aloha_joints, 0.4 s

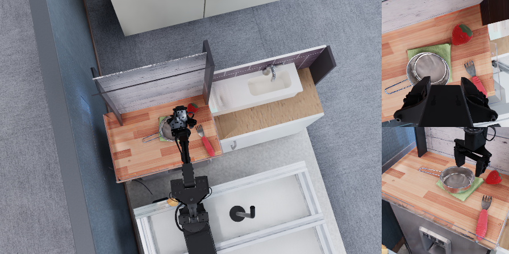R joints -7 13 15 -1 60 9, 322 -43 90, 0 -2 -100, -28 -96 2, 51. Camera 42 3 1438, 19 -5 -98, -25 -97 0
[-0.131, 0.227, 0.270, -0.010, 1.050, 0.156, 1.00]

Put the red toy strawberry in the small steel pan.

[-0.162, 0.277, 0.207, 0.000, 1.064, 0.168, 1.00]
